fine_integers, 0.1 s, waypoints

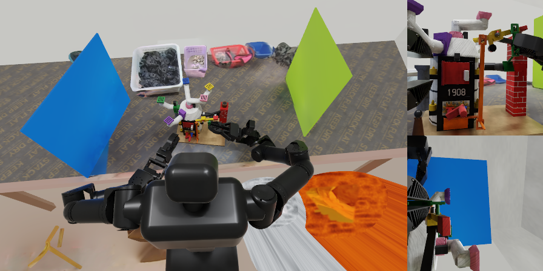R 439 -79 199, 14 94 32, 99 -15 -1, 7. L 415 106 142, 89 -46 -1, -1 -1 -100, 31. Camera -167 -34 1178, 49 0 -87, -3 -100 -1
43875,-7905,19898,-10535,-9026,-14659,653,41493,10575,14157,-9561,15556,-15540,3129

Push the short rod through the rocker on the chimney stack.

44414,-7945,20006,-10381,-9061,-14698,0,41491,10575,14144,-9498,15584,-15518,3158
